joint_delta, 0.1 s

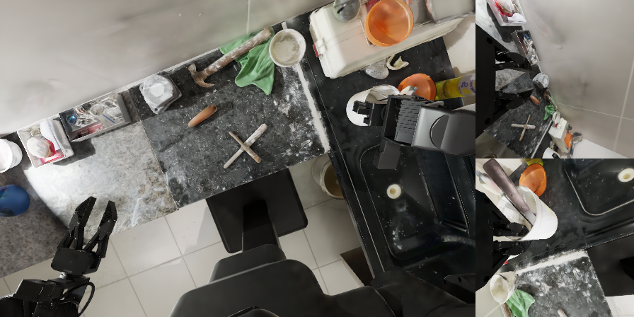R joints -81 -103 116 -121 63 -25 38, 246 -455 120, 25 -8 -97, 33 94 0, 7. L joints 50 126 -49 -124 25 -72 59, 243 297 290, 75 -48 -45, -53 -85 1, 43. Camera 286 -99 880, -9 6 -99, -34 -94 -3

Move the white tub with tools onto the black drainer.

R502503504501503506500493 L500500500500500500500501
